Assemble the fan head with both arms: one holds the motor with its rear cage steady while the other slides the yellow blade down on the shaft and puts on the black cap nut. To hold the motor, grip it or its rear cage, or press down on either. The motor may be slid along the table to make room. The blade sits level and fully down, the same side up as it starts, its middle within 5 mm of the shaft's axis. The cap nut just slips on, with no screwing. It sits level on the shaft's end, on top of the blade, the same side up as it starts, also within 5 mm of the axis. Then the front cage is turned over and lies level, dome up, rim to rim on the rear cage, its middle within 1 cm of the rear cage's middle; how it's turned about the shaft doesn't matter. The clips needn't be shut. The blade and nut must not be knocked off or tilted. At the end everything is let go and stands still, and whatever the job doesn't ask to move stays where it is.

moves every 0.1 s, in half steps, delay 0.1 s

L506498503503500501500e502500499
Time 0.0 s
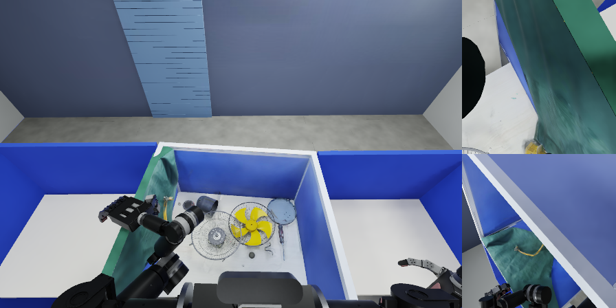C549 R654732302502583555418533454117e716714254 L405734355502564577588462529122e428754323

L527492513509502504500e506498499
L553488520515504508500e512496496
L576484524522504511500e518494495
L591482527527506513500e523494492
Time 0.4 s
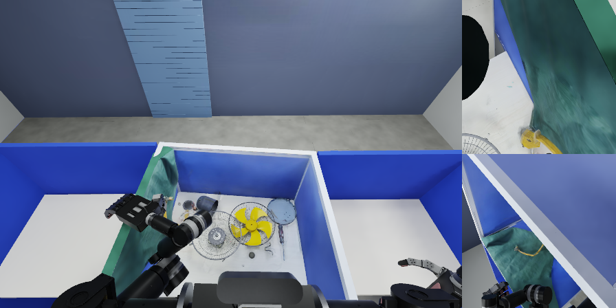C549 R654732302502583555418533454117e716714254 L416731359501553585590463523122e431753322

L601484524530508514500e525494492
L603486516533508512500e527492491
L602486510534510514500e526494489
L595490505532510513500e524496490
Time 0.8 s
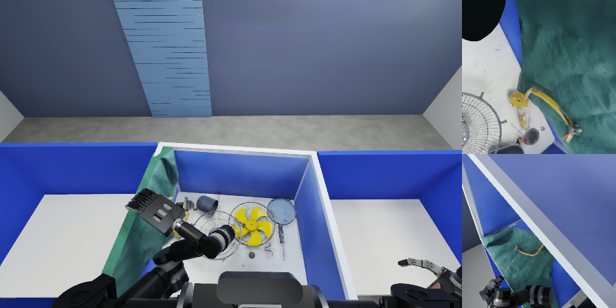C549 R654732302502583555418533454117e716714254 L439727363503529596594467507122e436752321

L579494500527510508500e520496490
L557496497522508507500e514498493
L533498499513504504500e509500495
L512500498e504500498
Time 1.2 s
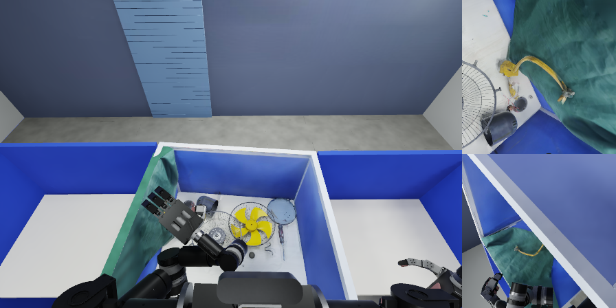C549 R654732302502583555418533454117e716714254 L452726363507513599596471497122e439751319

hold
hold
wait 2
L500510500499500498500e499506494
L502540499493500490500e500522478
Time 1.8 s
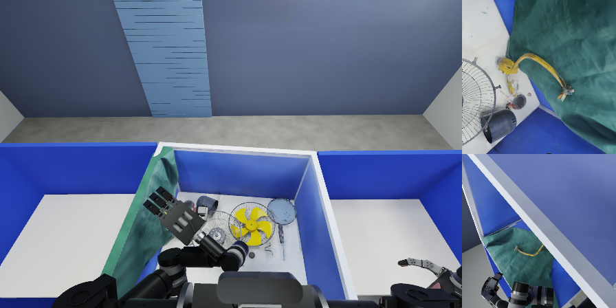C549 R654732302502583555418533454117e716714254 L453727363507513599596471497122e440753317

L502576495487500480500e500540457
L502606483483496471500e500554435
L500630470478492466500e504560417
L498644458475488466500e501560402
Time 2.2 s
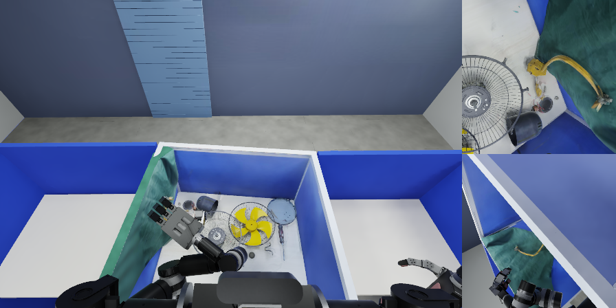C549 R654732302502583555418533454117e716714254 L453749360508522597587451504122e440762304

L496648441474482468500e504556394
L493644429475478470500e502546391
L490630424477478474500e500536396
L491608426480480479500e500526410
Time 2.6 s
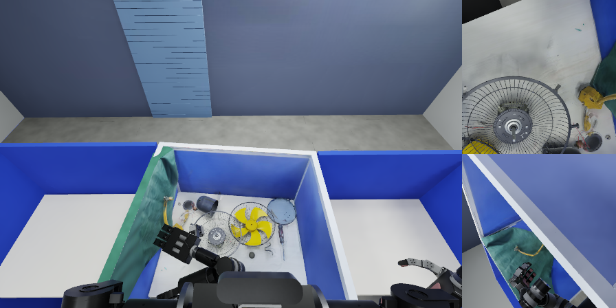C549 R654732302502583555418533454117e716714254 L452779347501537593570434526122e440772284

L493580438485484485500e500516430
L493546461492490493500e501508459
L496516484496496497500e501502484
hold
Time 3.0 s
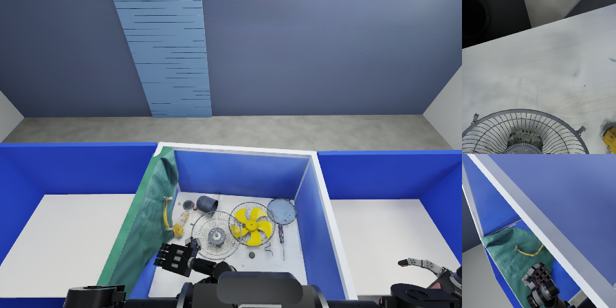C549 R654732302502583555418533454117e716714254 L451790338496543590563431536122e440775273

hold
hold
hold
L500500500500500500460
L500500500500500500460
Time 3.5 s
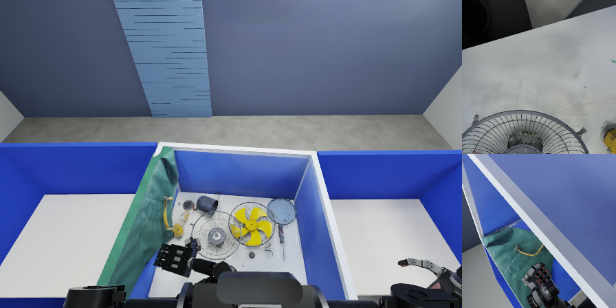C549 R654732302502583555418533454117e716714254 L451790338496543590563431536079e441775272

hold
hold
hold
hold
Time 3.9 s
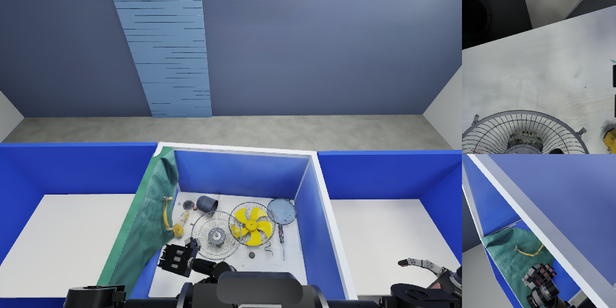C549 R654732302502583555418533454117e716714254 L451790338496543590563431536082e440775272

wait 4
L501506502498500496500e499500498
L502526504495500487500e494504489
L503550505493500474500e488510477
L506570503490496463500e482512466
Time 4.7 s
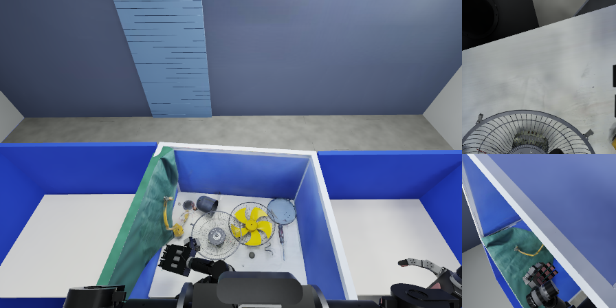C549 R654732302502583555418533454117e716714254 L451796339501546589555425538082e439776269

L509582500488490452500e480514457
L512586496493484443500e474514446
L514582493494476437500e472514438
L511570492496470432500e473510435
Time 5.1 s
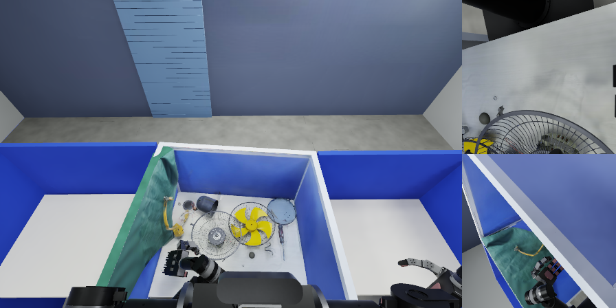C549 R654732302502583555418533454117e716714254 L455814339511548587513412546082e434778258

L502552495501460432500e470508430
L488534499502452434500e471504432
L474514502504452439500e474500432
L463498506505450445500e477496438
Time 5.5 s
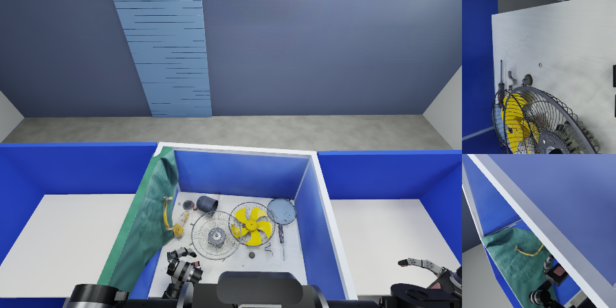C549 R654732302502583555418533454117e716714254 L453821340503541591452420537082e428779244

L455490508506452454500e479494446
L453484509506460463500e483494455
L460486505504472473500e488494468
L474492502502484486500e493496481
